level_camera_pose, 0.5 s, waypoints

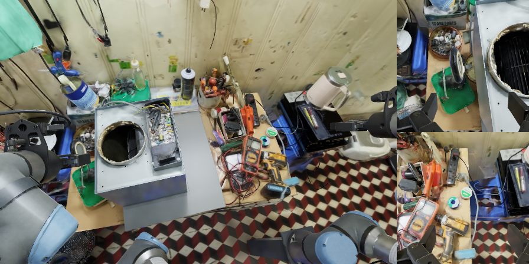R 550 551 356, -11 86 49, 99 3 17, 88. L -312 566 205, -6 88 47, 99 -2 16, 87. Camera 979, 8 87 48, 100 -9 0
R638638339489586549599503517088 L422641301494588547599498516087

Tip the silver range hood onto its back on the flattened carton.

R633643341492589545598500518088 L424640301492589545597496525087
